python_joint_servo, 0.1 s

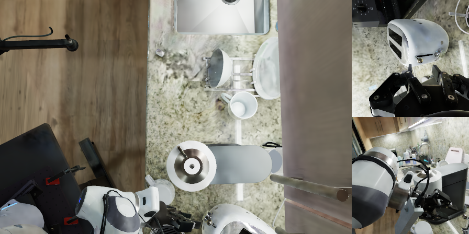R joints 34 9 -53 -142 -137 151 76, 516 -233 212, 59 -61 -53, -31 44 -84, 50. Camera 566 -32 1132, 6 10 -99, 88 -48 1
arm.servo_j([0.597, 0.160, -0.925, -2.485, -2.386, 2.636, 1.318])
arm.gripper.move(0.050)

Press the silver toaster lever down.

finish()
